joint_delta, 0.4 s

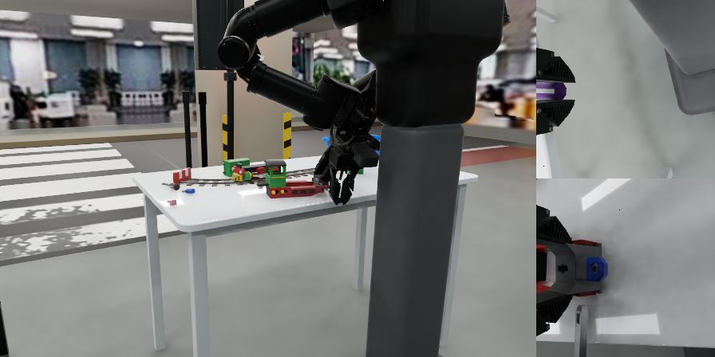R joints 105 -160 -63 -110 97 -32 29, 284 89 53, 17 48 -86, -97 24 -5, 48. L joints 115 134 37 -136 -83 19 -70, 133 132 24, 25 -7 -97, 25 97 0, 18. Camera -729 828 344, 86 -46 -23, -47 -88 0

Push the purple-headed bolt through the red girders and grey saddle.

R499509497523497510447455 L500500500500500500500482
